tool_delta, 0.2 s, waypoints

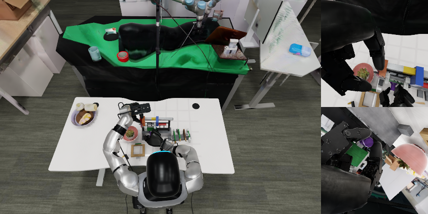R -72 1066 498, -22 66 72, -95 -31 -1, 16, tips -8 76 126, 1 101 124, -44 50 62. L -122 862 510, 36 86 -36, -28 -26 -92, 30, tips -15 -68 126, -14 -108 125, -52 -47 58. Camera 1138, -1 82 57, 100 1 0

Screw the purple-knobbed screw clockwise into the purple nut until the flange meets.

R501499500501501501516i500500500 L500500500500500500504t500500500i500501500
